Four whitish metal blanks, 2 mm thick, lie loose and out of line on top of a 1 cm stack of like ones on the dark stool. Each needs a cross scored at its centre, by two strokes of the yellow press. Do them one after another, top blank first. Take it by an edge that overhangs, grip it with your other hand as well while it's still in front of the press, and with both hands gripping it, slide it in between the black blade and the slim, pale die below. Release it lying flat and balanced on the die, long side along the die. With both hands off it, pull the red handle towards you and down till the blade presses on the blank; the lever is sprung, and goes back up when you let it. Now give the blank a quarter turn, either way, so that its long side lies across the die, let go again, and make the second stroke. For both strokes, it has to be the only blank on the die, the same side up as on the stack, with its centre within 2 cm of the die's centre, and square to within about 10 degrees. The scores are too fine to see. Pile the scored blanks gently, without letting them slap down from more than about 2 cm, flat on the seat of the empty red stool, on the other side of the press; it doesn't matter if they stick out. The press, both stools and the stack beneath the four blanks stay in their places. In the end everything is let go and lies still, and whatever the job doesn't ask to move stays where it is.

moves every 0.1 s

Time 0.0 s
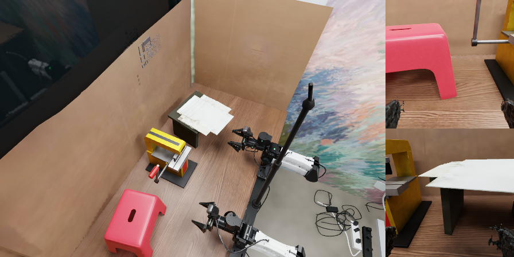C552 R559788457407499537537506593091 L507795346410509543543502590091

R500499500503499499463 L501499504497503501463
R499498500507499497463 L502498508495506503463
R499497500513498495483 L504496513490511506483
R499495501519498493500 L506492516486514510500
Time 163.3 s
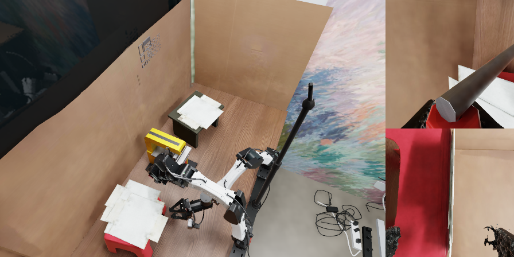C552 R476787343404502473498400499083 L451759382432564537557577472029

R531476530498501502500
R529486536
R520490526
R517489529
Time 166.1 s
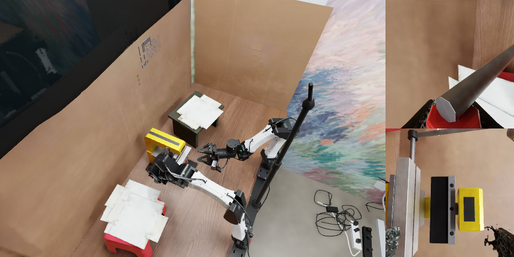C552 R510778419400500492500400501083 L451759382432564537557577472029

R521508524501500499500
R524507532501501499500
R519505520
R520506519501499499500
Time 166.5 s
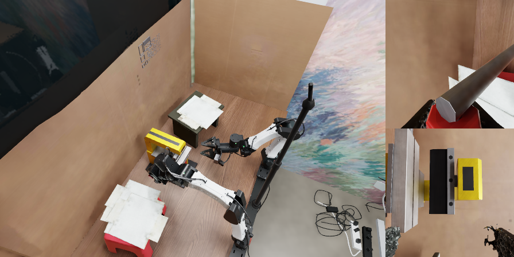C552 R515778429400500497500400501083 L451759382432564537557577472029

R522508522501500498500
R525508531501502498500
R519506519
R519507517501500499500
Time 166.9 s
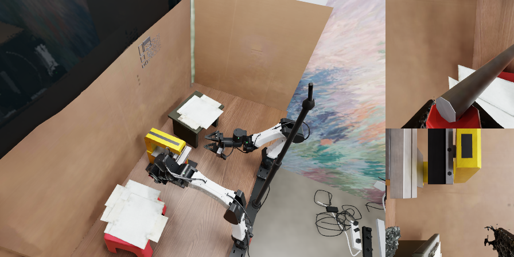C552 R520777440400499502501400501083 L451759382432564537557577472029

R522510521501501498500
R526510529501504499500
R520508518
R519509516501501498470
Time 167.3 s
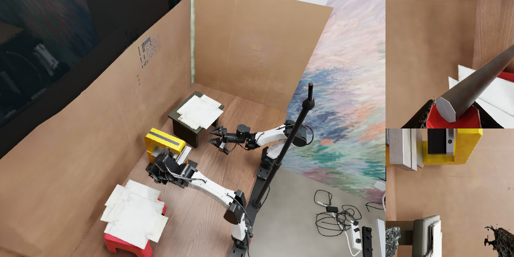C552 R525778450400499509501400501083 L451759382432564537557577472029

R522509521501502498470
R526508527501504499486
R520509516
R519510515501502498500
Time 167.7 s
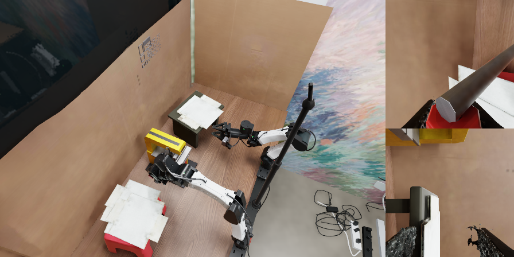C552 R532777461401498517502400500054 L451759382432564537557577472029

R522511519501503498500
R526510526501505498500
R519511516500502498500
R517510512500501498500
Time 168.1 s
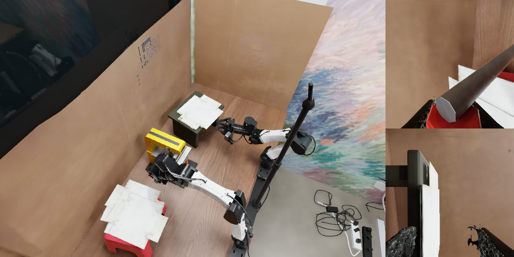C552 R539777471403498525502400500054 L451759382432564537557577472029

R517511511500501498500
R517510513500502498500
R515510509500501498500
R512510505500501498500
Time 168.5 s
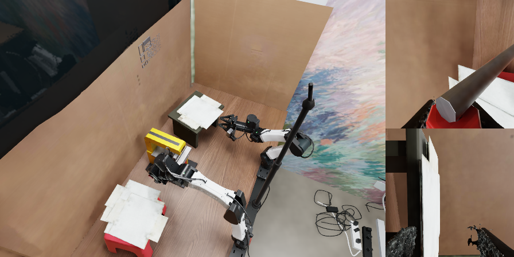C552 R543777478405498530502400500054 L451759382432564537557577472029

R508510500
R507510499
R507509500500499498500
R507509500500500498500
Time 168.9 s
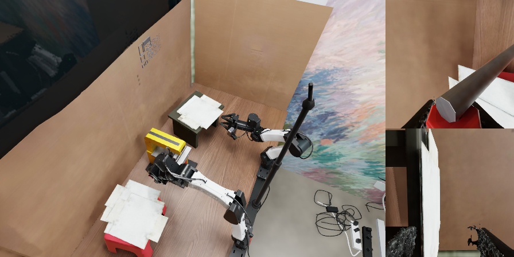C552 R546777480405498532502400500054 L451759382432564537557577472029

R506509500
R506509501500500498500
R506509502500500498500
R504509499
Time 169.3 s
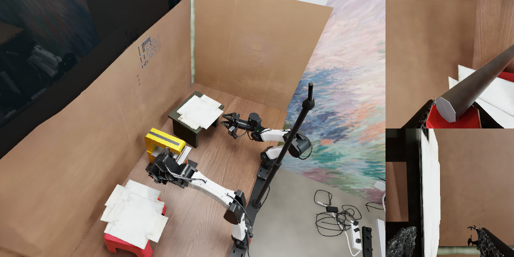C552 R548777483406499534502400500054 L451759382432564537557577472029

R503509497
R502508496
R501508495
R501508495
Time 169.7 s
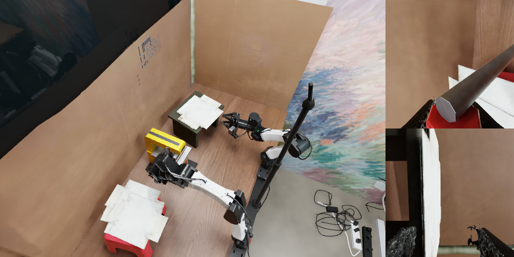C552 R548778483406499534501400500054 L451759382432564537557577472029

R501508495
R501508496
R501506497
R501504498
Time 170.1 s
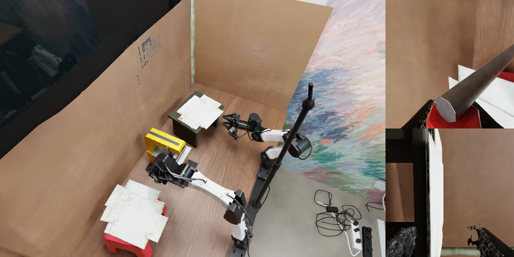C552 R548779482406500533500400501054 L451759382432564537557577472029

R500502499
hold
hold
hold
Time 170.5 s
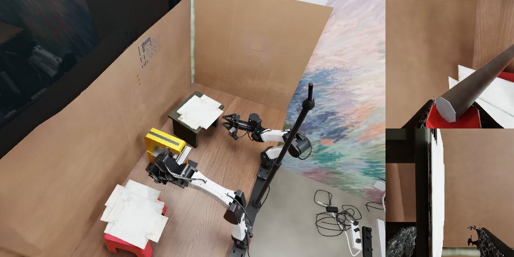C552 R548780482406500533500400500054 L451759382432564537557577472029

hold
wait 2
R494505504500501500500
R489510508
R478515513
